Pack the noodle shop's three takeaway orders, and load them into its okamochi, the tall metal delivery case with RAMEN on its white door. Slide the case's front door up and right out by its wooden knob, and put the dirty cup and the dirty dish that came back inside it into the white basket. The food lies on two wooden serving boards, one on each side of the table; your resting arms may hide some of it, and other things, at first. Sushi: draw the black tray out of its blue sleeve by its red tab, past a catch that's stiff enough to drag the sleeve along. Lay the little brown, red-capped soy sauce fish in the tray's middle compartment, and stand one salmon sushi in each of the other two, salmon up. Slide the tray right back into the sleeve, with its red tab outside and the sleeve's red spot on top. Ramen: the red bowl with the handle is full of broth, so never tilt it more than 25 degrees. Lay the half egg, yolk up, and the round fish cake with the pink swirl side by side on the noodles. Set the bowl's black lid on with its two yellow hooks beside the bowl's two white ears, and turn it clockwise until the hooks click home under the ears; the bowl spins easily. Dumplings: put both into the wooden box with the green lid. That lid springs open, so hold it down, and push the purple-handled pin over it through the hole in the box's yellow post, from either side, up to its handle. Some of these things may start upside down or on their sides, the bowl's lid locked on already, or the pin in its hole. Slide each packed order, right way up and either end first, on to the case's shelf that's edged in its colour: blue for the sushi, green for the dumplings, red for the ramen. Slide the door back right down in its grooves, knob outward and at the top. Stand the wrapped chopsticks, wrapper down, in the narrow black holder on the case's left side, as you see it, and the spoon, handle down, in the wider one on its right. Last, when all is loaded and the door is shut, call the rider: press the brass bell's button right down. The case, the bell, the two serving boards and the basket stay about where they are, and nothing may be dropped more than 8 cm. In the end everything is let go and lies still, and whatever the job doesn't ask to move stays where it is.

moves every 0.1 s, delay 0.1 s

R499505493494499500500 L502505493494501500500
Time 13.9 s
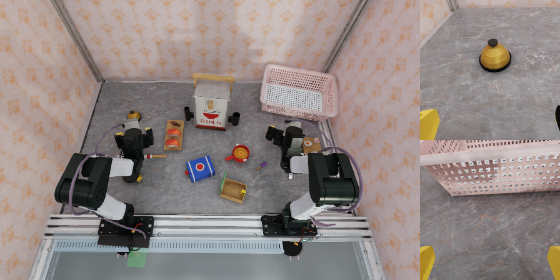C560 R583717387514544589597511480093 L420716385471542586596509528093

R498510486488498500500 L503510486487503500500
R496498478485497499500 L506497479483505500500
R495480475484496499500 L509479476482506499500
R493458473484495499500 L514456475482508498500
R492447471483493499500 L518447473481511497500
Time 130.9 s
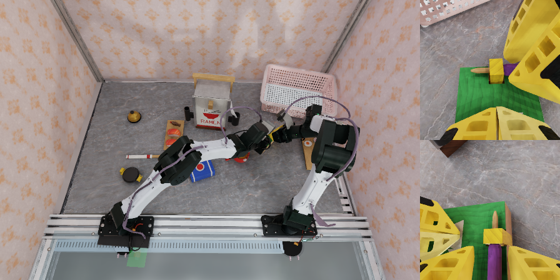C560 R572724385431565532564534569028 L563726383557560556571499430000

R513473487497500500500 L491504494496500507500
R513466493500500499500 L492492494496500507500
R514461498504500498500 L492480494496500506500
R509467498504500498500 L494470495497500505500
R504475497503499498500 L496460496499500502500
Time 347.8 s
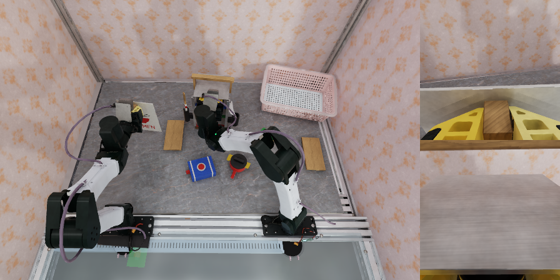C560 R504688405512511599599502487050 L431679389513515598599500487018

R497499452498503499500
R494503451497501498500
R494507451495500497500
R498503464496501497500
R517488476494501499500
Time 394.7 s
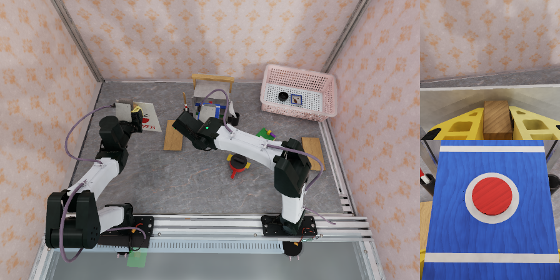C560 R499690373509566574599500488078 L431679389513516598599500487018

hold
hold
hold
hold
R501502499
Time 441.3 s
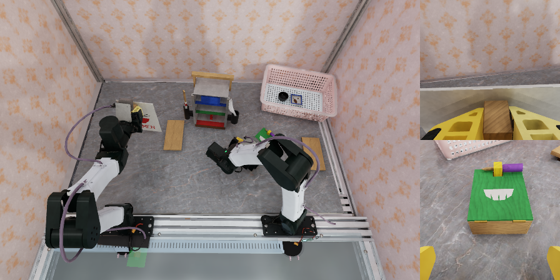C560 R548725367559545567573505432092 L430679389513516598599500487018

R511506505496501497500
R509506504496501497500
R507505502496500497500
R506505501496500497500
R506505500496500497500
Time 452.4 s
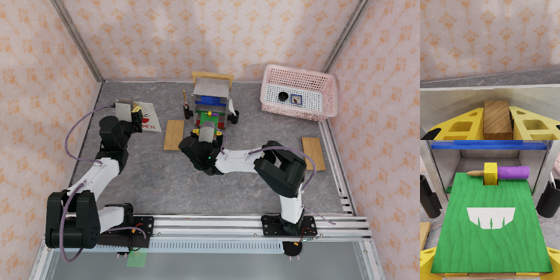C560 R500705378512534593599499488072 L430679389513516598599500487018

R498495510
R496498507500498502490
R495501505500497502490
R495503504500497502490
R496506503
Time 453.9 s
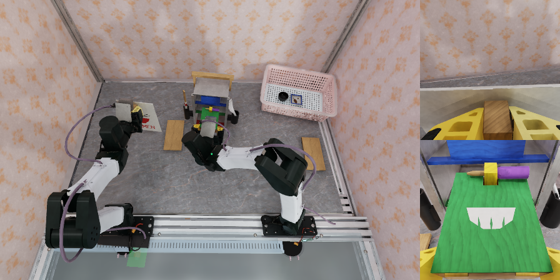C560 R500705382510533594599502489072 L430679389513516598599500487018

R501510498
R501504499
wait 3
R501500503
R501501505
R503502508497500498490
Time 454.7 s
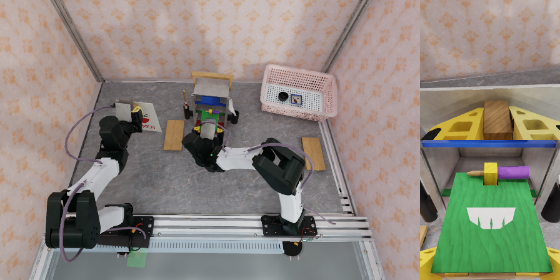C560 R501707381510535593599500489072 L430679389513516598599500487018

R503502510494500498490
R502496513491500499490
R499489515488499500490
R497485522490499502490
R497482528492499505490
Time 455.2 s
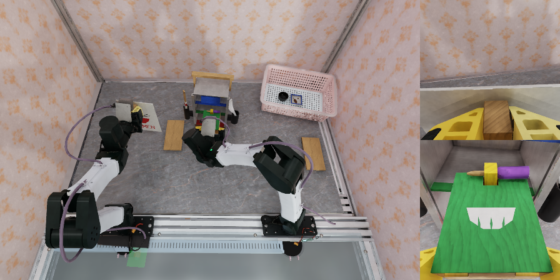C560 R502708383513544589599492490072 L430679389513516598599500487018

R496483529495500508490
R496484530499500509490
R496485530502501508490
R497485531503502508490
R497485532504502508490
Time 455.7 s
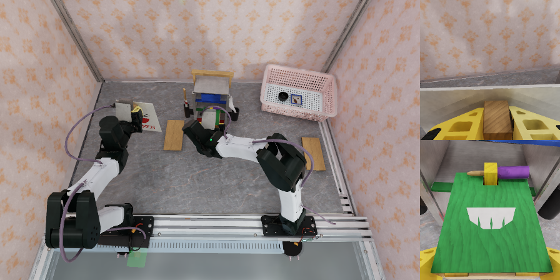C560 R502707387511550586599493491072 L430679389513516598599500487018

R498485531504502507490
R500486530505502507490
R501486530505502507490
R502486532505503507490
R502486532505503507490
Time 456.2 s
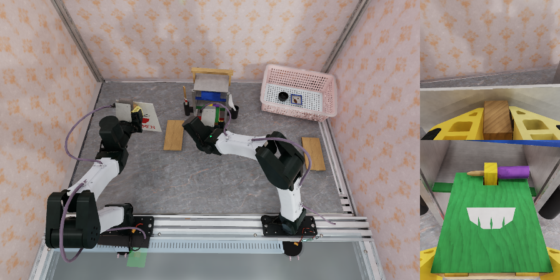C560 R502706390511550586599493491072 L430679389513516598599500487018

R502487530505503507490
R502487527505503507490
R502487525506503507490
R502487525506503507490
R502487525506503507490
R502487525506503507490
R502487525506503507490
R502487525506503507490
R502487525506503507490
R502487525506503507490
R502487525506503507490
R502487525506503507490
R502487525506503507490
R500500500500500500490
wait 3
R500499497
R499498494501501501490
R499498493
R498495492504501502490
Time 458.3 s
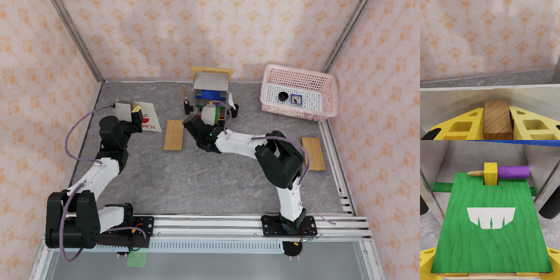C560 R502707391511551585599493491072 L430679389513516598599500487018

R496490492507501504490
R494486493510501506490
R491480494512501507490
R491476495513501507490
R493476495512501507490
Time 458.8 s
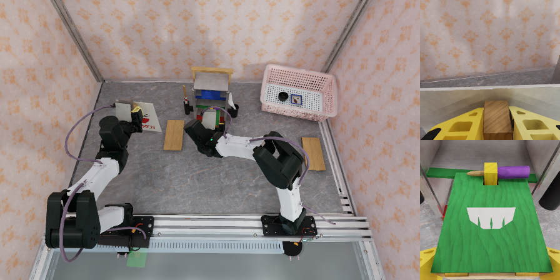C560 R502710389510548587599494491072 L430679389513516598599500487018

R494476496510501506490
R495475497509501505490
R495473498508501504490
R495474497507501504490
R496475497506501503490
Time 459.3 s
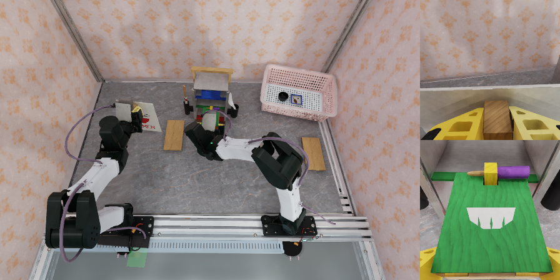C560 R502710389510546588600497491072 L430679389513516598599500487018

R496476497506501503490
R496477497506500503490
R497480499505501503490
R499487500503501502490
R501497501
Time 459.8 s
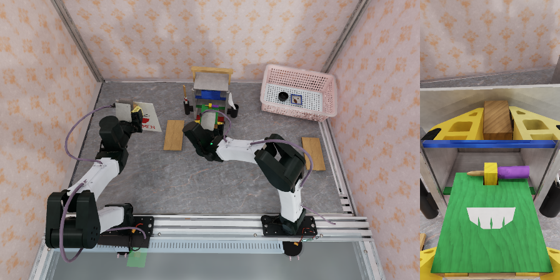C560 R501704388509540591599500490072 L430679389513516598599500487018

R500502501
R499503500
R500503500
R499503500
R499503500
R500502500
R499502500
R499502500
R499503500
R499504503
R499505505499498500490
R498507507
R497508508498497500490
R496508510498497500490
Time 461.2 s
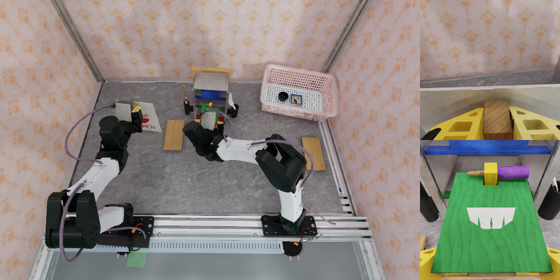C560 R501704388509541591600500491072 L430679389513516598599500487018

R497508513
R498507516
R498508517
R498508514
R497508514
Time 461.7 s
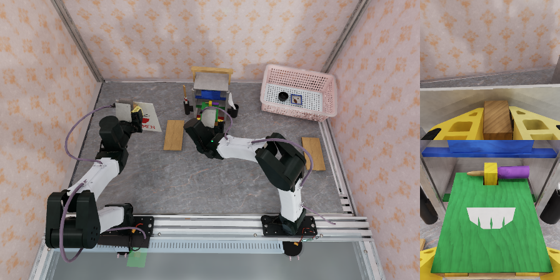C560 R501704391509542591600499491072 L430679389513516598599500487018

R497507514500499501490
R497506514
R497506512
R497506510
R496506508
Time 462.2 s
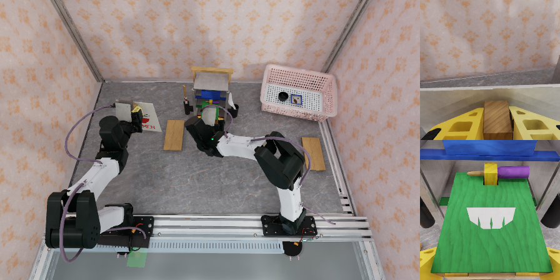C560 R501704392509541591600498491072 L430679389513516598599500487018

R496506508
R496507508
R497506507
R498503504
R499500502
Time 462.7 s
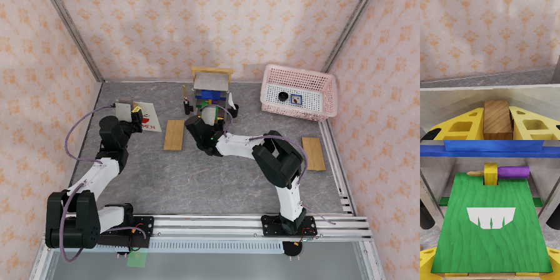C560 R501706394508542591600499492072 L430679389513516598599500487018

hold
hold
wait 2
R501502501498500499490
R502503503496500499490
R503501506494500499490
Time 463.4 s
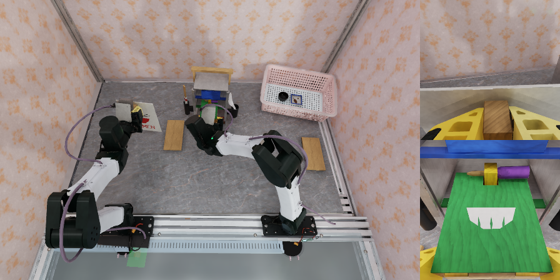C560 R500705395507542591600501492072 L430679389513516598599500487018

R504501507493500498490
R505502508493500497490
R505503508493500497490
R504504511494500497490
R504504512495500498490
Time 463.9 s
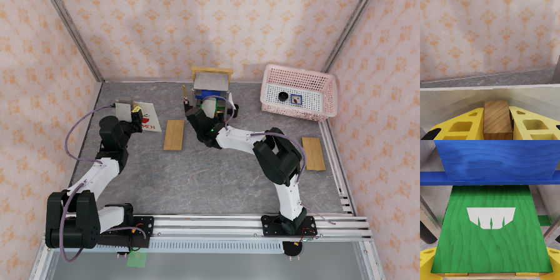C560 R500703401506545589600502492072 L430679389513516598599500487018

R504505509496500497490
R504505507497500497490
R503505506497499497490
R503505506497499497490
R503505505497499497490
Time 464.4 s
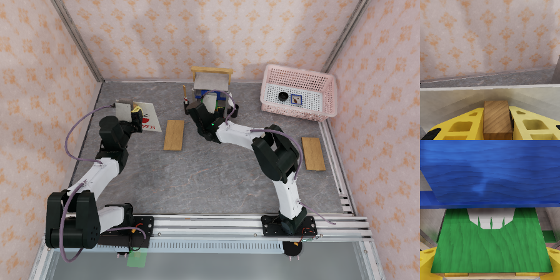C560 R501703406507545589600502491072 L430679389513516598599500487018

R503505504497500497490
R503506504497500497490
R502506504497500497490
R503506502497500497490
R503506499497500497490
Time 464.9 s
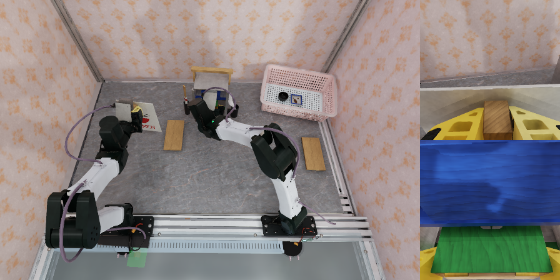C560 R501703410507545589600502491072 L430679389513516598599500487018

R503506497497500497490
R502506496497499497490
R502506496497499497490
R502506496497500498490
R502506496497500498490
R502505497497500498490
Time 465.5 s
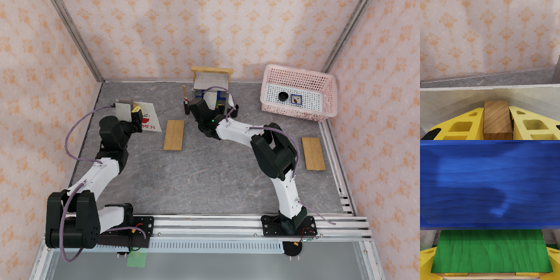C560 R502704409508546588600501491072 L430679389513516598599500487018

R501503498
hold
hold
hold
hold
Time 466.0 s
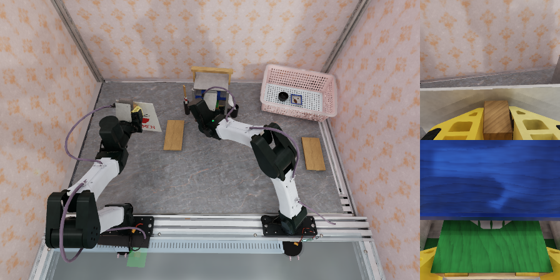C560 R502705409508548587600499491072 L430679389513516598599500487018

R499499500501500501516
R499499500501500501516
R500500500501500501511
hold
hold
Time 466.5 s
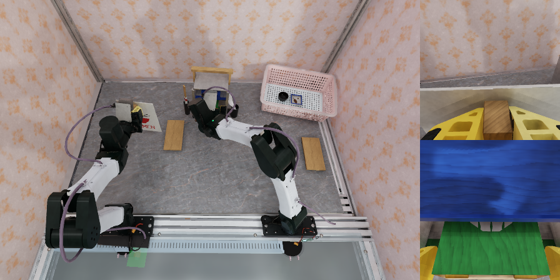C560 R502704409508548588600499491086 L430679389513516598599500487018

hold
R500501495
R500501490500501500500
R500502481
R501503474
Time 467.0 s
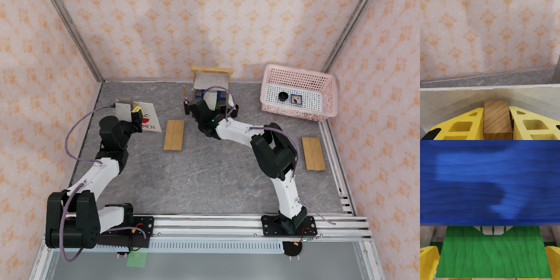C560 R502704409508547588600500491086 L430679389513516598599500487018

R500500470
R498491472501500500500
R499476484509501503500
R501468494515502504500
R503472497520502503500
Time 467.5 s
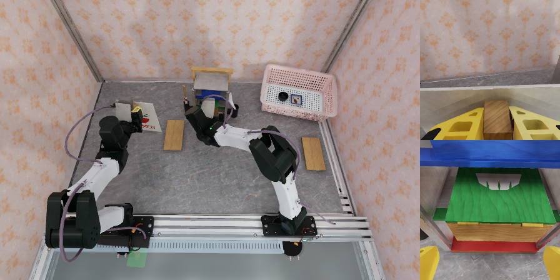C560 R500707402507546589600501491086 L430679389513516598599500487018

R502477496523501501500
R501483493518501499500
R500484494513500499500
R499486495509500499500
R502496493506500497500
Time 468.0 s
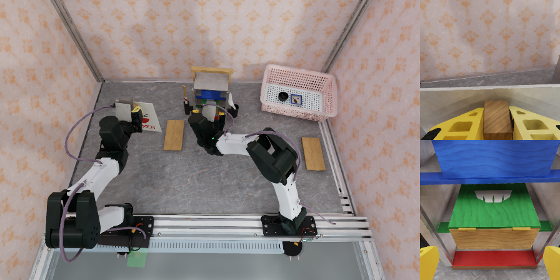C560 R501704402507529595600503491086 L430679389513516598599500487018

R503502491504500496500
R502504491502500496500
R501504492501500496500
R501504493501500496500
R501505493500500496500
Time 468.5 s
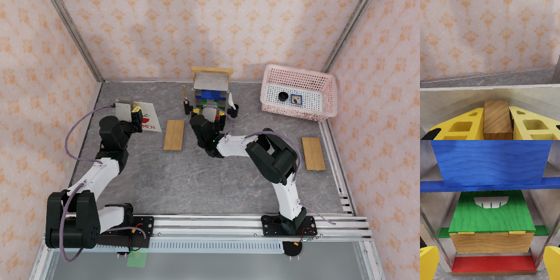C560 R501703401508525597600503491086 L430679389513516598599500487018

R501506493499500496500
R501507492499499496500
R501507492499499496500
R500506493499499496500
R500502497
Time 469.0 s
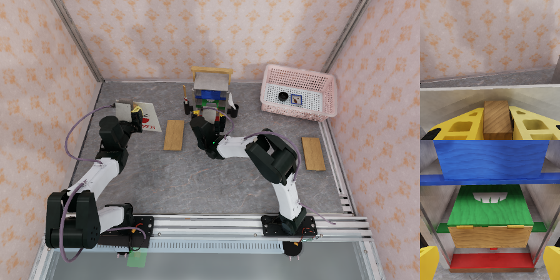C560 R501705400508525596600500492086 L430679389513516598599500487018

hold
hold
R501499500500501500492
R501499500500500500492
R501499500500500500484
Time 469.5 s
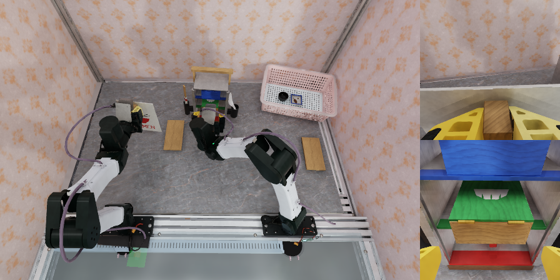C560 R501705399508525596600499491079 L430679389513516598599500487018

R500500500500500500484
R500499500500500501484
R500499500500500501484
R500499500500500501484
R500499500500500501484
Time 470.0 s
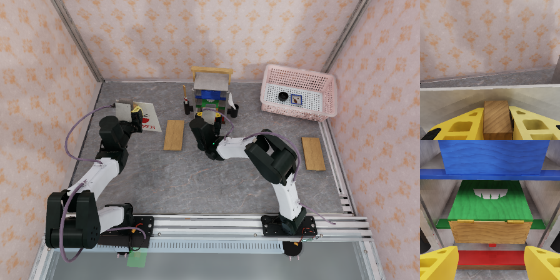C560 R501705399509525596600499491048 L430679389513516598599500487018

R500499500500500501489
R500499500500500500495
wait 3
R500499505
R501499509
R501499514
R500499518
R500499522
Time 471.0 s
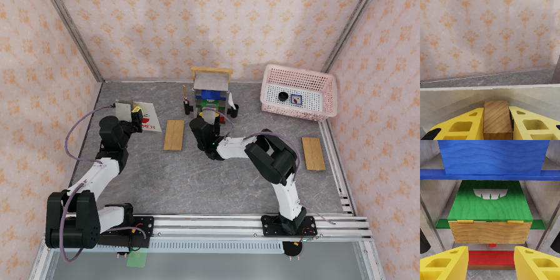C560 R502704400509525596600500491037 L430679389513516598599500487018

R499501524
R498506524
R497509523498497498500
R498509522498497498500
R499508521498498498500
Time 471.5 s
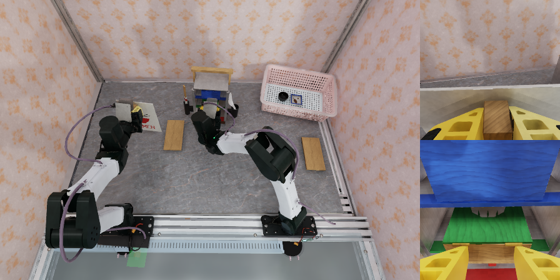C560 R502702406509524597600501490037 L430679389513516598599500487018

R498507520498498499500
R498507519
R498508518498498498500
R499509517498499498500
R499511516497499497500
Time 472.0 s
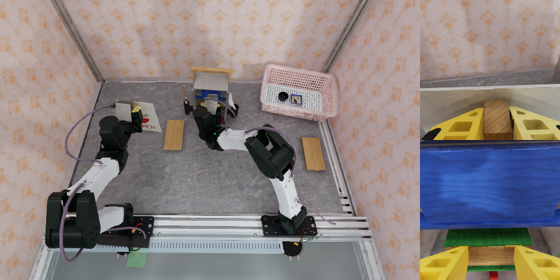C560 R503701411509523597599503490037 L430679389513516598599500487018

R499512513497499497500
R500512511497498497500
R500513509496498497500
R500513509496498497500
R500513508497498497500
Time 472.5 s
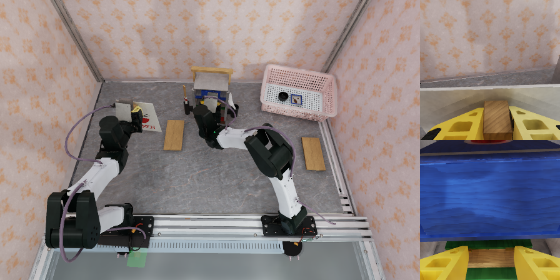C560 R503701412509522597599503490037 L430679389513516598599500487018

R500513508497499497500
R500512507497499497500
R500510504497499497500
R500504502
R498499500
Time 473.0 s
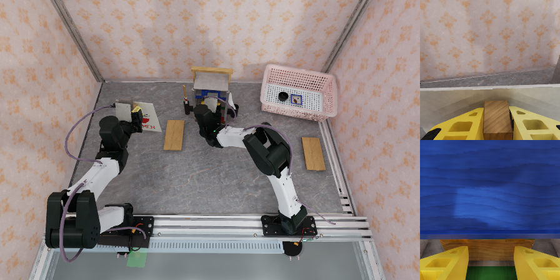C560 R503705414509526596600499491037 L430679389513516598599500487018

R498497500
R498498500
R499498500
R499498499
R499498499
R499498500
R499498499
R499498500
R499498500
R499497493501501502500
R499496486502502502500
R499496475502502504500
R498496465503502505500
R499491466503503506500
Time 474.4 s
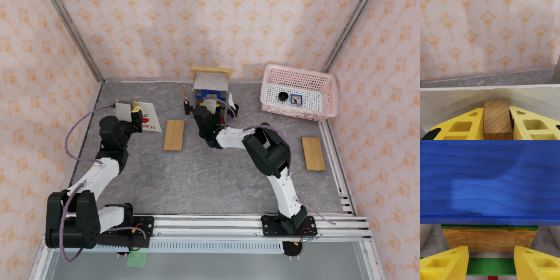C560 R502708410508527596600498492037 L430679389513516598599500487018

R500484473506503515500
R502479480508505524500
R506480486509506529500
R505481490510506532500
R504481493510506533500
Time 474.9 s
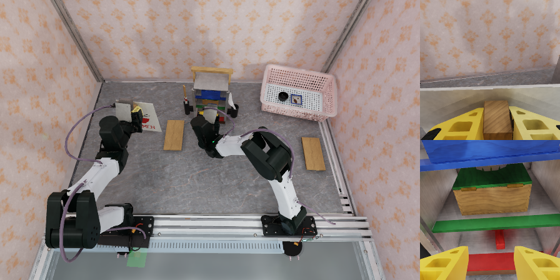C560 R501709403506526597598515490037 L430679389513516598599500487018

R504481494510506534500
R503483495510506534500
R504486494510505534500
R504489494509505533500
R504494493508505532500
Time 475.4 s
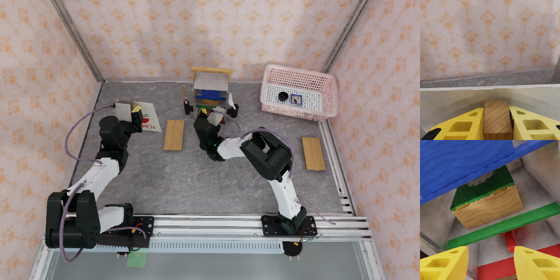C560 R501706403504518598587549488037 L430679389513516598599500487018

R503497493508505532500
R503501493507505531500
R503506492506505530500
R504509491506504529500
R504510491506504529500
